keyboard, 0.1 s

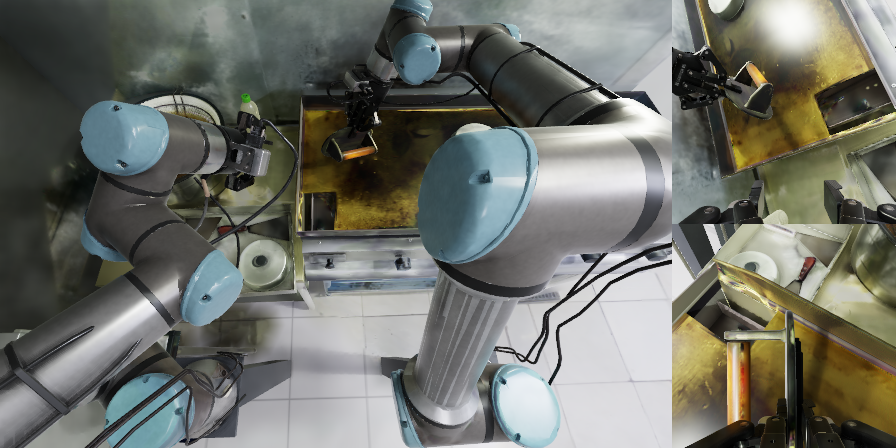R 42 614 549, -35 92 -19, -54 -3 84, 14. L -152 485 370, 25 81 54, -28 59 -76, 52. Camera 922, 0 91 40, 100 0 0

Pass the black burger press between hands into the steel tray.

R> a4 r7 s9 k5 e5 l3 x14 L> d15 f6 w4 i1 e1 x1
